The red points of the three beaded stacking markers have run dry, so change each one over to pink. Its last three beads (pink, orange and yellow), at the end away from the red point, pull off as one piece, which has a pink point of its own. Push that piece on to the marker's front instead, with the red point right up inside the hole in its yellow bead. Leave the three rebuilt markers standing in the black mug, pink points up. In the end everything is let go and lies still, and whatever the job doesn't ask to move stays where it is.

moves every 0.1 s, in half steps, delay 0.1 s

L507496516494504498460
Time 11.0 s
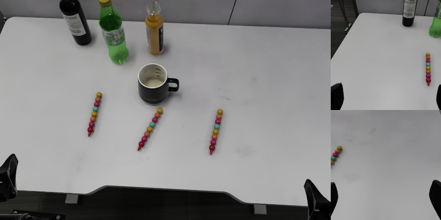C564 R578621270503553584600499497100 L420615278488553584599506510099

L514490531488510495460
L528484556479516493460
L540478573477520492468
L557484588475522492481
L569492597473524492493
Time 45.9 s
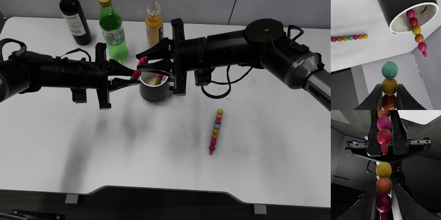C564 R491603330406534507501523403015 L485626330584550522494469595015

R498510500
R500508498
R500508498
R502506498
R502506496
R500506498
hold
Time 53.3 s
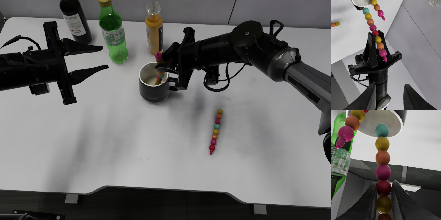C564 R500628346424561523483515403015 L472601325581539543484444581029

hold
R498514500498502502490
R498526502496506506490
R496546504495508510490
R492560505495508512490
R493568509493510515490
R493568513493510515490
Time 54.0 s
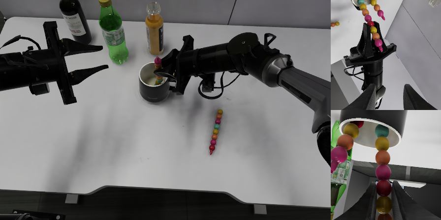C564 R500635347423558525478511403015 L472601325581539543484444581029

R495560514495510514490
R495552510495508512490
R496536506497506510490
R498524504499504508490
R500510500
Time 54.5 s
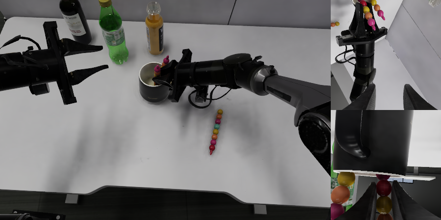C564 R499647349420553528471505405015 L472601325581539543484444581029

R502502498
R502498496
R502498496
R502500496500500500514
R502500496500500500512
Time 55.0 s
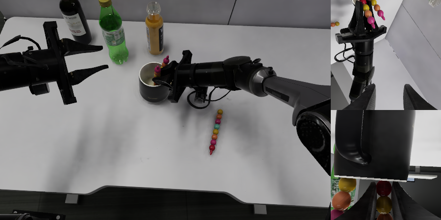C564 R499648350420552529470505405016 L472601325581539543484444581029

R502498496500500500508
R500498496
R500498496
hold
hold
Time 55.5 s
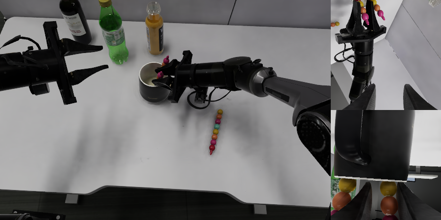C564 R499648350420552529469505405026 L472601325581539543484444581029

hold
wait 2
R525484492
R551468484
R586458464501496492508
R606450448505492484508
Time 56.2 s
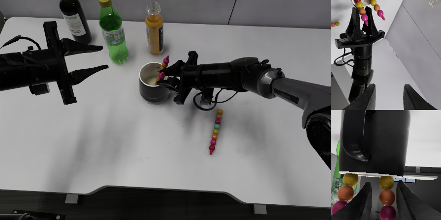C564 R504646347421553529469506405028 L472601325581539543484444581029

R623464429511486463500
R632484416516484445500
R636504412521480430500
R638516418524478424500
R611530430524468422500
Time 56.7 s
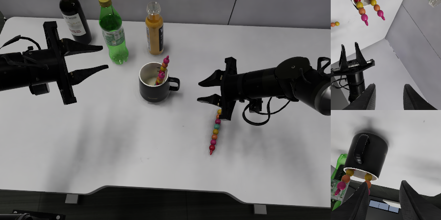C564 R529639331438573527486524404033 L472601325581539543484444581029

R586540438522456424500
R554544448519446428500
R531546454515436433500
R513542465513432435500
R504540474511430437500
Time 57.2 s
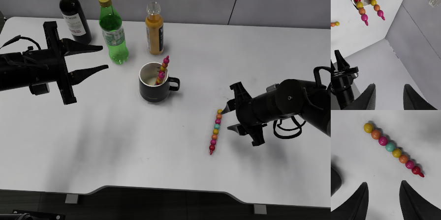C564 R541647317472593522537532413033 L472601325581539543484444581029

R496542478510428439500
R491542485508428439500
R483536491508430445500
R478528500508434449500
R478520506509448461500
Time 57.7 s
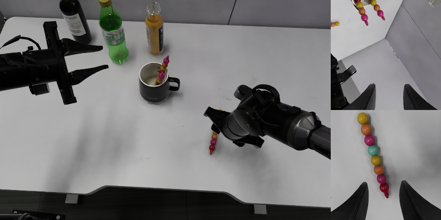C564 R537655311500598521585511448033 L472601325581539543484444581029

R480514507508460469500
R488508507505478482500
R494504506503490490500
R496502506502498494500
R496502506
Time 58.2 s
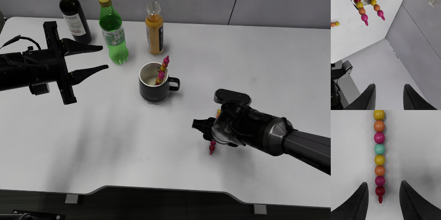C564 R534658310509596526595499469033 L472601325581539543484444581029

R496502506
R496502506
R498500504
hold
hold
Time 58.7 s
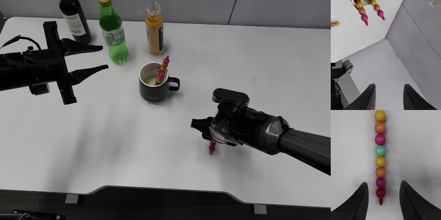C564 R534658310511596526595498469033 L472601325581539543484444581029

hold
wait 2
R499526510
R498552522500502500500
R498552522
R497540520
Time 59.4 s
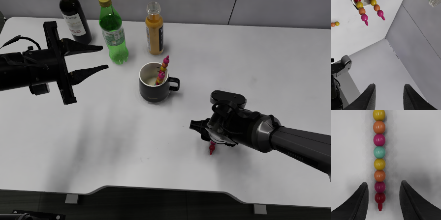C564 R534663311513596525595495469033 L472601325581539543484444581029

R499538518
R503544518
R503538514
R505528510
R504516504500500504496
